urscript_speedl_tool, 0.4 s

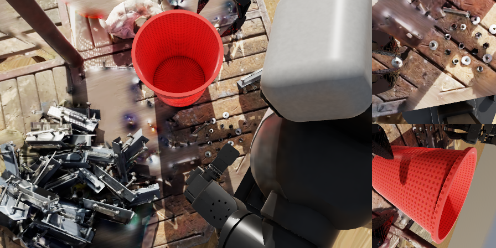R 63 995 482, -67 33 -67, -75 -34 57, 92. L 58 1116 31, 9 99 12, 76 1 -65, 20. Camera 1162, 0 98 18, 100 0 0

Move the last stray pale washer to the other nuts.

speedl(in_tool([0.000, 0.000, 0.000, 0.00, 0.00, 0.00]), a=5) # right
rq_move(1) # right
speedl(in_tool([0.096, -0.102, 0.012, 0.02, 0.11, 0.05]), a=5) # left
rq_move(231) # left
